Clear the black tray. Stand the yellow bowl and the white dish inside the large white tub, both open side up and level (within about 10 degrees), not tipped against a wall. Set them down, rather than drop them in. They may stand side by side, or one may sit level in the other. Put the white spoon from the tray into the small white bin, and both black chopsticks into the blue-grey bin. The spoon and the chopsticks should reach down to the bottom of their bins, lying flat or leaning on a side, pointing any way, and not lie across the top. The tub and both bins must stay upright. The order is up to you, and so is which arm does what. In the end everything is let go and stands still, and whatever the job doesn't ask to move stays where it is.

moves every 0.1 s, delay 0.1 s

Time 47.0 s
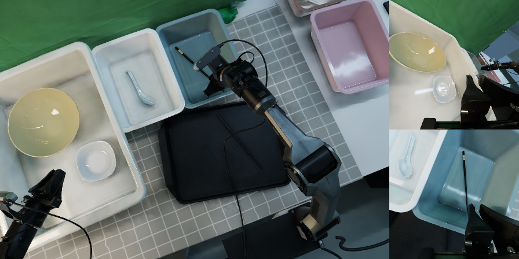C579 R519722332482592535573489567020 L414690258528534590580440498022

R514489462
R513491463500501502500
R514496462500501502505
R514500461500501502505
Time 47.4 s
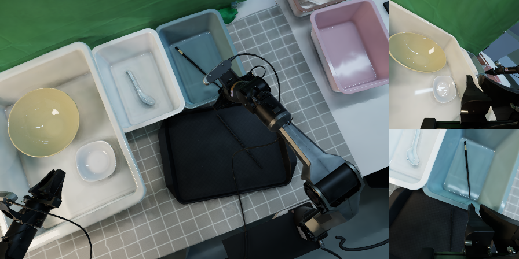C579 R525719320481592534575491566021 L414690258528534590580440498022

R514502463500501502500
R514505464499501502500
R514508464
R514509465499500502500
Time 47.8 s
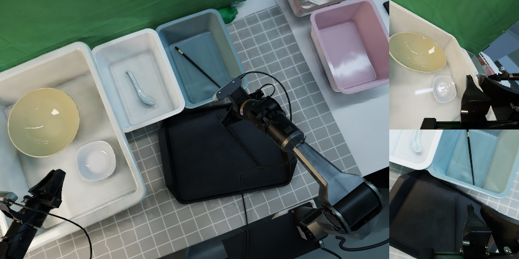C579 R531721308481592533576493564024 L414690258528534590580440498022

R513511464499501503500
R514512464499501503500
R513512466
R512512467499501502500
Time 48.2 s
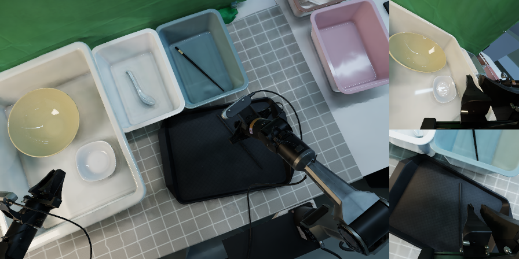C579 R536725296479593532577496563024 L414690258528534590580440498022

R511511470499501502505
R510509474
R508508478
R505505484
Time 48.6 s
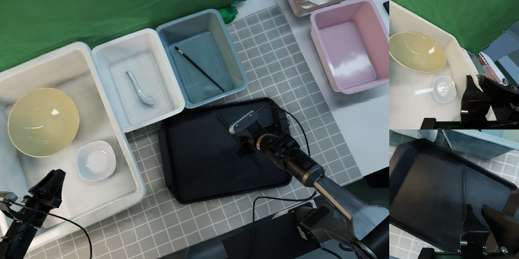C579 R541729287479593531579498562028 L414690258528534590580440498022

R503504486500499502500
R503503488
R503502489
R502502490
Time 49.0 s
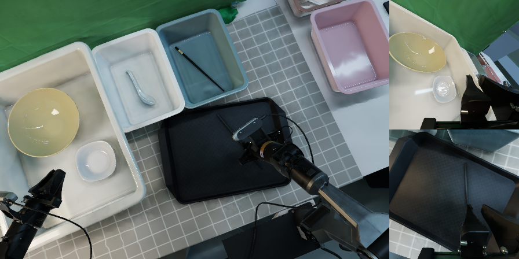C579 R543731283477592531579499561028 L414690258528534590580440498022

R502502491
R502502491500499500500
R502502491
R501501493
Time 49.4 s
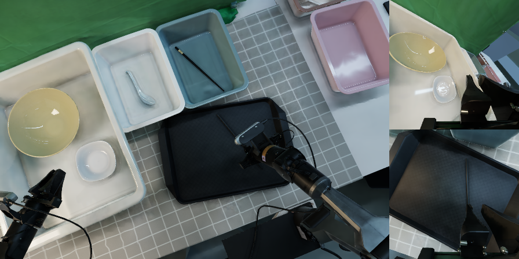C579 R544732280477592530579500561028 L414690258528534590580440498022

R500500496
R499499498
hold
hold
hold
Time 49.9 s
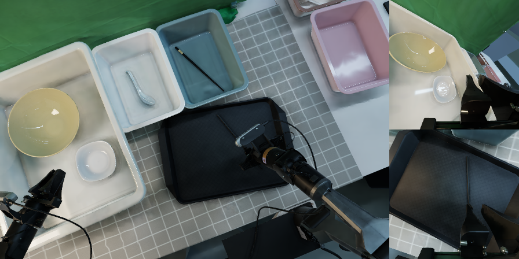C579 R544732279477592530579500561028 L414690258528534590580440498022

hold
hold
hold
hold
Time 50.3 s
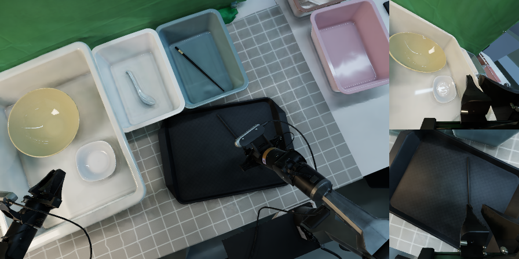C579 R544732279476592530579500562028 L414690258528534590580440498022

R499515502
R498530504
R497538505500499499500
R497536505
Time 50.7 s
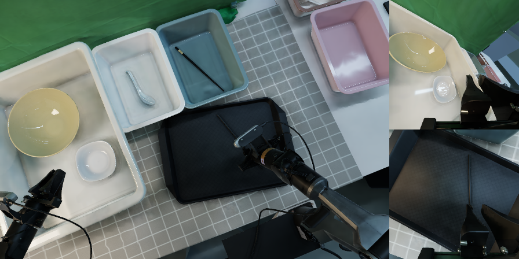C579 R543737279476592531579500562028 L414690258528534590580440498022

R497532505
R498521504
R499513502
R500507501499500499472
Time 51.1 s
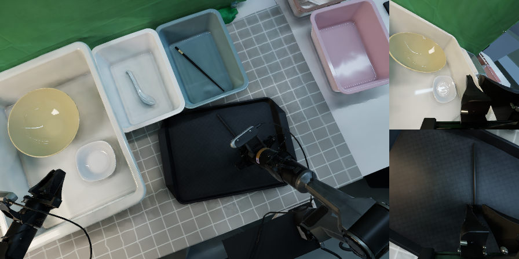C579 R542745280477592531578499563028 L414690258528534590580440498022

R500505500499500499472
R501504500499500499486
R501503500
R501503500
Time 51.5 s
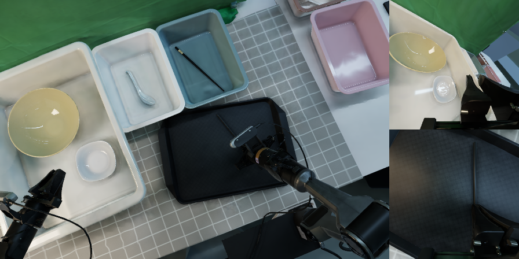C579 R542746281477592531578499563005 L414690258528534590580440498022

R500503500
R500488500
R500472499
R500455500501500501497
R499442501503501503497
R499442501505500504497
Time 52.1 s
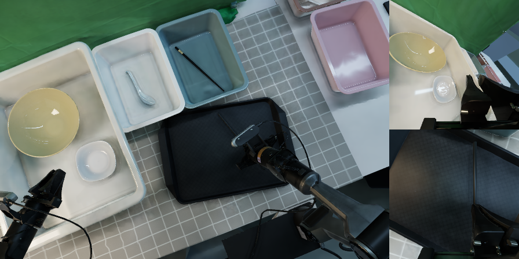C579 R543738280477592531578499562005 L414690258528534590580440498022

R499445500505500504497
R500464500503500503497
R499480500
R499491499
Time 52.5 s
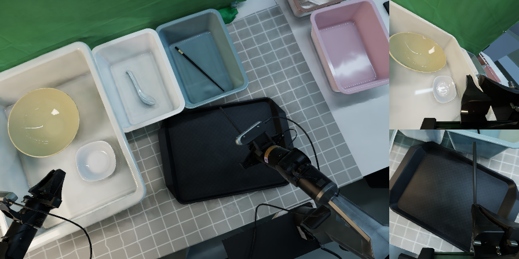C579 R542724281474590534578498562005 L414690258528534590580440498022

R499493499
R499493500
R499493501
R498494501
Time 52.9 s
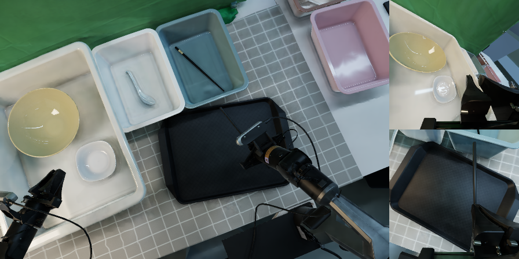C579 R543723280474590534578498562005 L414690258528534590580440498022

R499496500
R499498500
hold
hold
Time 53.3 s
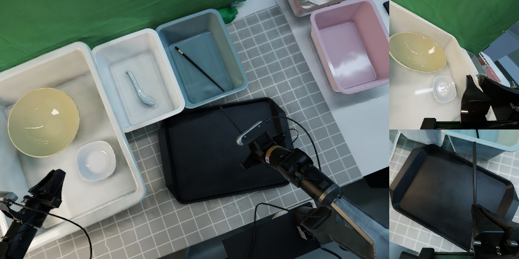C579 R542722281474590535578499562004 L414690258528534590580440498022

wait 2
R493498513
R486495526
R484495529500499500497
R484497533
R484498535499499498497
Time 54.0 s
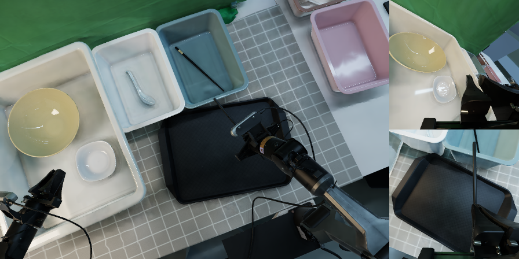C579 R537720288472589536577499563004 L414690258528534590580440498022

R484499535
R484499536499499498497
R483499537
R484499536499499499497
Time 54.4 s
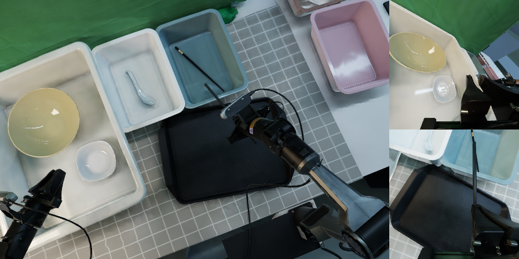C579 R531718300473590535576498565004 L414690258528534590580440498022

R483499537499499499497
R483499537499498499497
R484499536
R484498536500499499497
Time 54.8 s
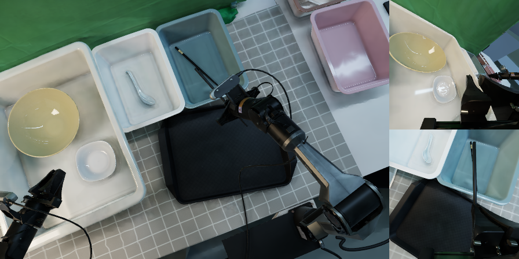C579 R524716312472590534575498566004 L414690258528534590580440498022

R484498537500499499497
R484498536500499500497
R485498537501499500497
R485499538501499501497
